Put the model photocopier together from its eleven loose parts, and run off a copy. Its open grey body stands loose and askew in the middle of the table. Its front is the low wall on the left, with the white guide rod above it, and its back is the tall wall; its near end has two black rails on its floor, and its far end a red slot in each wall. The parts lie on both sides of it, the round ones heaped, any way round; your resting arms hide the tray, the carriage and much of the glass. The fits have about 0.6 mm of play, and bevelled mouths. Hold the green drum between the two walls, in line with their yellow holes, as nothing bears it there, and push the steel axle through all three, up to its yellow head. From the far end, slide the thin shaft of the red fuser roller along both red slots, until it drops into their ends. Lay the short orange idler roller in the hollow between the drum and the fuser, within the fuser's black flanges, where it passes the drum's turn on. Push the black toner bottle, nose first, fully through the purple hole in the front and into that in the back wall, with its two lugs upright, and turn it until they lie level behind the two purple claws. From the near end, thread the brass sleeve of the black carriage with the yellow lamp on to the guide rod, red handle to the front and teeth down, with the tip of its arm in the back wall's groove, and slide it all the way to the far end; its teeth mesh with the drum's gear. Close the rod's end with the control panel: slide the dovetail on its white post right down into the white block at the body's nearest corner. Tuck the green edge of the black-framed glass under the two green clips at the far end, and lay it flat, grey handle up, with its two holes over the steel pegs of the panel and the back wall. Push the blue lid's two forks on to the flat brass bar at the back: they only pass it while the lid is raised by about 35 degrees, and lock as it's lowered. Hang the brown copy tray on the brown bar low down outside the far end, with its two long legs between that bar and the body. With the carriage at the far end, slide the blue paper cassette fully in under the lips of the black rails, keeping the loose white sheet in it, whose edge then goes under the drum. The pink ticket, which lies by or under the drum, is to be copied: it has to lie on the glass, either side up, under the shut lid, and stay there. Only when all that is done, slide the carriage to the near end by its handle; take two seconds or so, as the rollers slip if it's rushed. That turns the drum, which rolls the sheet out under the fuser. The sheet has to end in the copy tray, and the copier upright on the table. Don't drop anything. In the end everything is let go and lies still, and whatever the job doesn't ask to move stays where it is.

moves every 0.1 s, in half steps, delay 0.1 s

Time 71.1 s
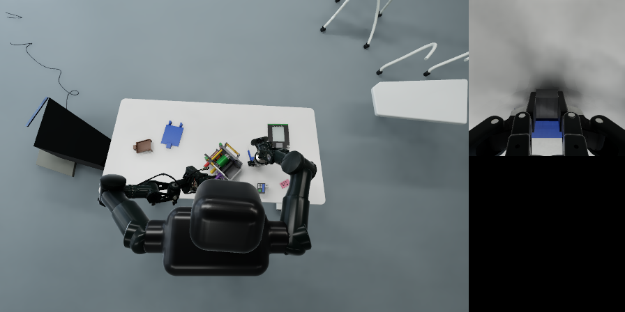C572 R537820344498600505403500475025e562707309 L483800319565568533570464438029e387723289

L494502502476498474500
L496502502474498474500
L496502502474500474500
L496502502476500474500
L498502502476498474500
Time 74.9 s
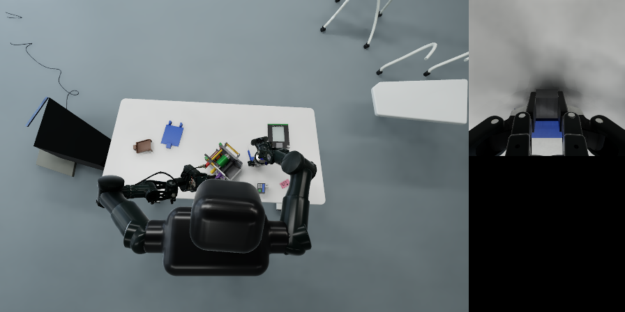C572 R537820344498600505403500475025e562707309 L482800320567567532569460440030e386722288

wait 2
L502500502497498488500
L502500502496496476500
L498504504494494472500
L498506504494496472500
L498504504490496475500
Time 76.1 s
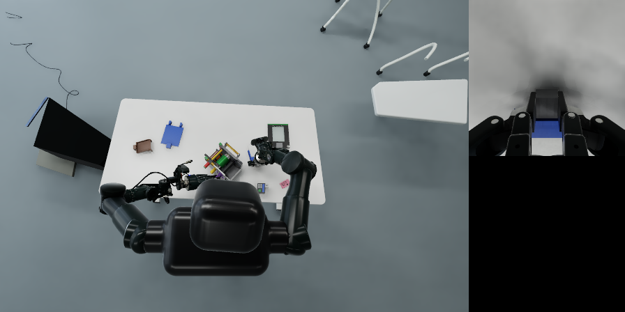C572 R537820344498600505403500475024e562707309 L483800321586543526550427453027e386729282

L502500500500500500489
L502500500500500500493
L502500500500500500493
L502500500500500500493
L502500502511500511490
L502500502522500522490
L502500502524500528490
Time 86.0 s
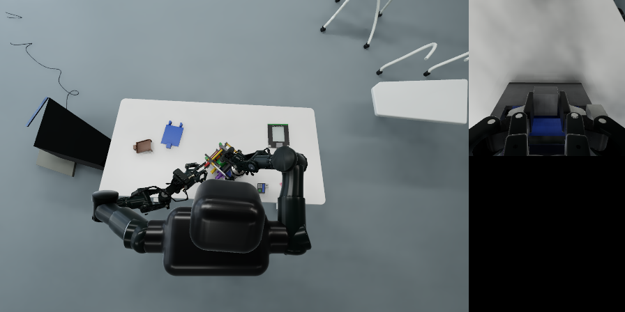C572 R507805325496600503433500426029e552697311 L469791336561542567574499433021e381728275

R502500506 L503504494
R500500504 L503504494
R500500504 L504502496
R502470502502502500500 L480490480500500500500
R504440502 L459480463500498500500
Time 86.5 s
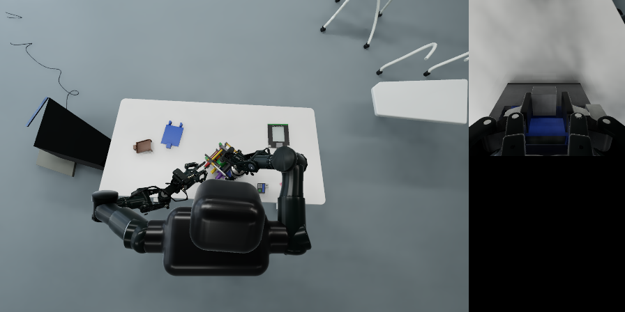C572 R506804325496600503433500426034e552696311 L468790336561542567574500433026e380727275

R504454502500502500500 L464490475
R512480497496512500538 L456504500496490502510
R517490489494522500538 L441508515498484500510
R517488491494522500525 L433510520498484500507
R517492491494520500507 L433512520496484502500
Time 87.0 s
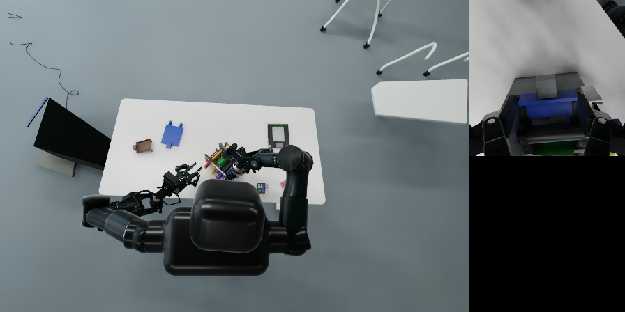C572 R507796325495600502426498433066e555690310 L458789334557542571578499438035e376722271

R515496493494522500500e498478496 L432512524498484502500
R517498491494522498500e494476497 L430512524498482502500
R514498495498512498500 L451510514498488502500
R513500491496512498500 L451508516498488500500e492498479
R517500489494520498500 L438510521496484500500e492498477
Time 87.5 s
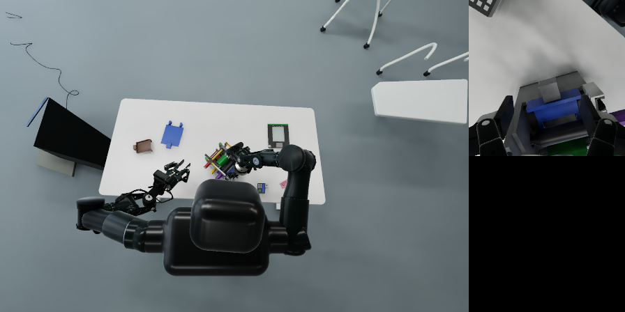C572 R510795323494600499414495448072e555686309 L442791339546544577586499450037e373719268

R519498490494522500500e500482496 L425516520496482502500
R515500493494514500500e492480497 L453510512498490502500
R514500495496514498500 L453508516496488500500
R513502491494520500500 L440510521496484500500
R517502489494520500500 L428510524496484502500
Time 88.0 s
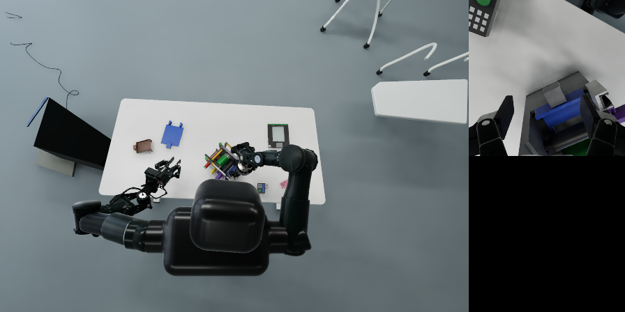C572 R512794322493600496407492464072e555683309 L427794344535547581592497462037e372718264

R515504491496514498500e496488498 L453508514498490502500e497502484
R515504489494514498500e492488497 L451506516498488502500e499504482
R515502489494518500500 L441514517494484500500
R517504491494522500500 L432514522494484500500
R513504491494516500500 L453508516496490500500
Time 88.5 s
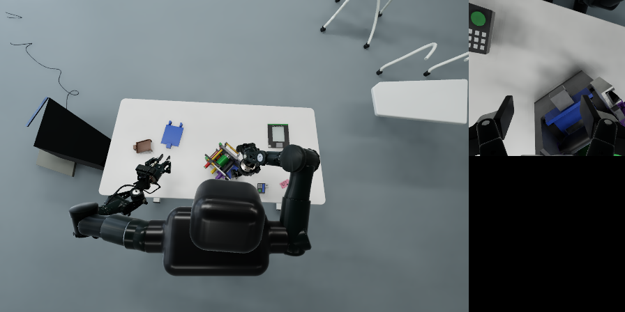C572 R515795321491599494402490481072e556682308 L412796350524550583597497474037e371717262

R513504489494516500500 L451506518496490502500
R515504489494520500500e498490496 L440508521496486502500
R519506486494522498500e496488496 L428508526496482502500
R513502491496514498500 L455506516496488500500
R513504489494514500500 L457506518496490500500
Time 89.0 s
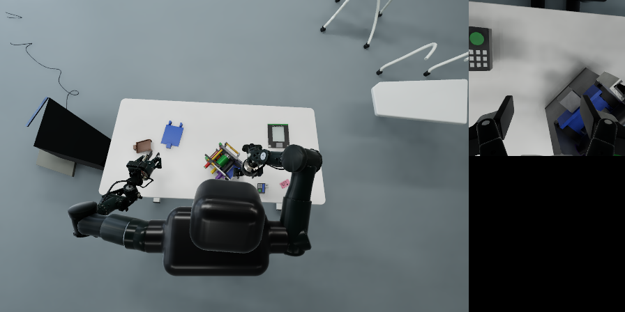C572 R517795320488599492401488498072e557680308 L398799354513554583599497486037e371717263

R515504489494520500500 L444508523494488500500
R519506486494522500500e504494498 L432508526494484502500
R515504489494514500500e496492498 L455504518496490500500
R513502491496514500500 L457506518496490500500
R511502489494520500500 L444510523494486500500
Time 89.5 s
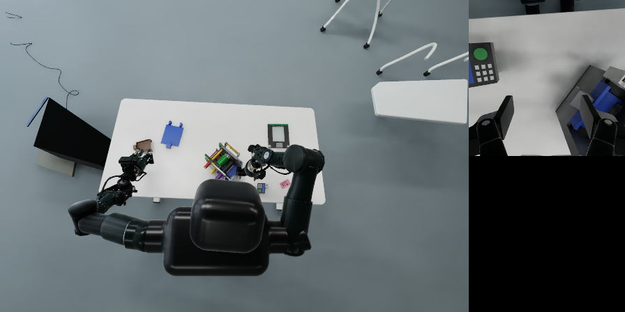C572 R519796319486598490402487514072e559680307 L384801359503558581600498497037e372717265

R515504487492522501500 L434510528494484500500
R513504489494514500500 L457504520496490500500
R515504489494516500500 L457504518496490500500
R515504487494522500500 L446510523494486500500
R517506487494522500500e508496497 L434508528494484502500
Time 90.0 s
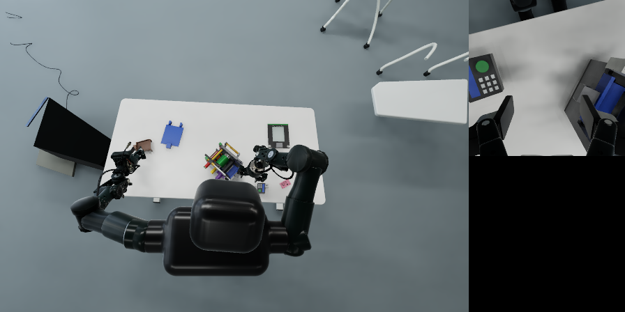C572 R521796318483598489405486529072e562680307 L372803363495562578600499508037e373718267

R513504487494514500500e500494498 L459504519496490500500
R515502489494520500500 L487500509
R517504487492532503500 L502500504
R523506484492536503500
R523506482490536503500
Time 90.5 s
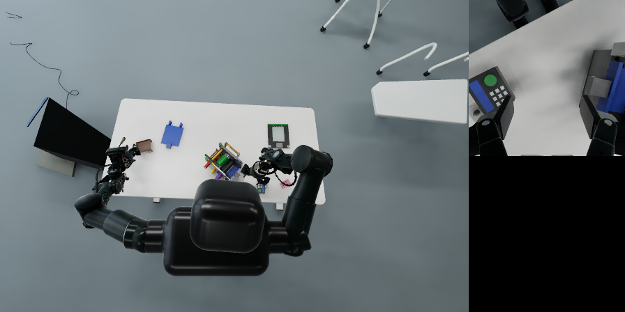C572 R524797316478597490416487552072e565679305 L362804367488564576599500515037e374720270

R523506482490536503500
R523506484492536503500
R523506482490536503500
R521506482490538503500
R521506482492538503500
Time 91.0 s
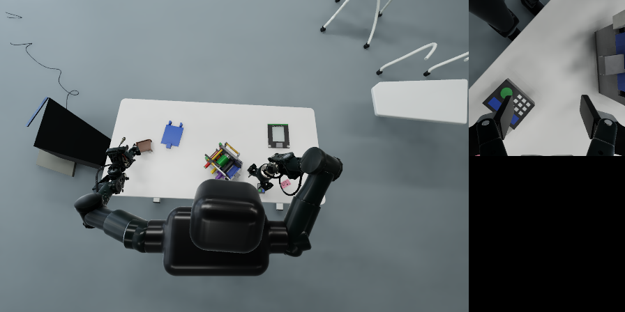C572 R529798314473596492438489578072e573680303 L362804367488564576599500515037e374720270

R520504480492536503500
R521504482490536503500
R521506482490536503500
R521506482492538503500
R521506482492538503500
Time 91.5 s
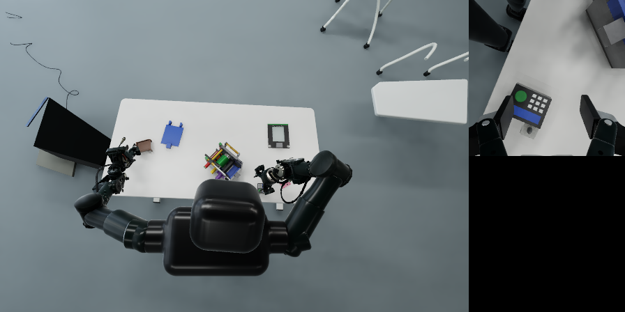C572 R534798312468595496468493594072e581681299 L362804367488564576599500515037e374720271

R519506482492534503500
R517504485492528503500
R513504485494522502500
R513504487496524500500e527510482
R515504485494526500500e528512480
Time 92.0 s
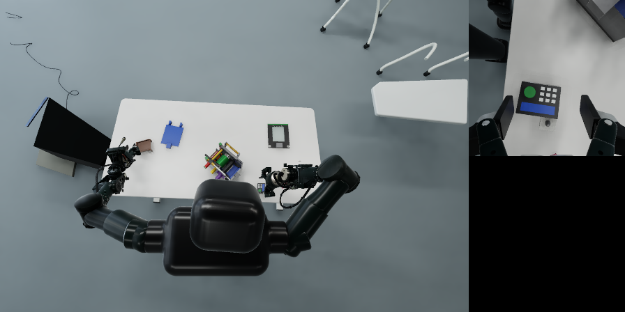C572 R538799310467594501494497600072e587683295 L362804367488564576599500515037e374720271

R511504485494524502500
R505502490496514502500
R501502492
R500500494
R500500494
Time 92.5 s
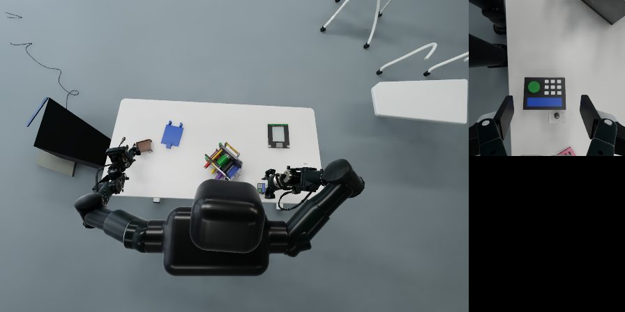C572 R539800308466594503507499600072e591684293 L362804367488564576599500515037e375720271

R500500494
R498500494
R500500494
R500502496
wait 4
R498518500 L500518504
R496532502 L501532508
R496532498 L503534510
